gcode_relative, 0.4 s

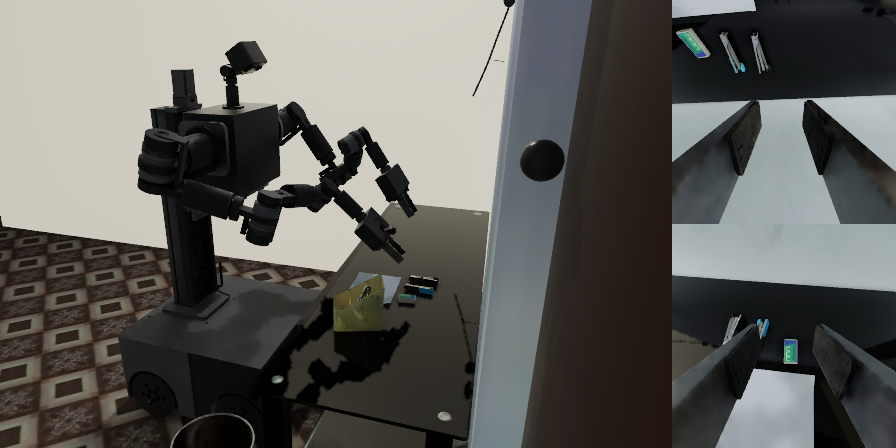R 550 0 151, 72 11 -68, 15 -99 0, 44. L 541 198 230, 57 -1 -82, 2 100 0, 34. Camera 850 -1415 775, -32 88 -34, 94 34 0

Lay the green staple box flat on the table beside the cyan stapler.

T1 G91 G1 X1.2 Y0.0 Z2.5 A0.0 B-0.2 C0.0 S44.1
T2 G91 G1 X0.0 Y0.0 Z0.0 A0.0 B0.0 C0.0 S33.4
